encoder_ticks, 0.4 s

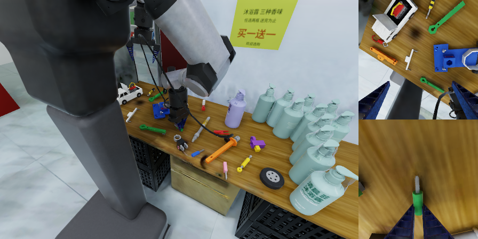R joints -34 -33 61 -82 -37 71 -105, 272 -185 13, 0 -1 -100, 94 -34 1, 14. L joints -72 30 -45 -73 66 109 5, 395 104 293, -11 10 -99, 53 -84 -14, 103. Camera -279 -440 585, 69 33 -64, 44 -90 1
1661,1670,2740,1119,1626,2851,854,14,1230,2386,1538,1212,2803,3292,2109,103

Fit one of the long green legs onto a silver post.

1651,1646,2692,1079,1594,2906,921,0,1230,2386,1538,1212,2803,3292,2109,103
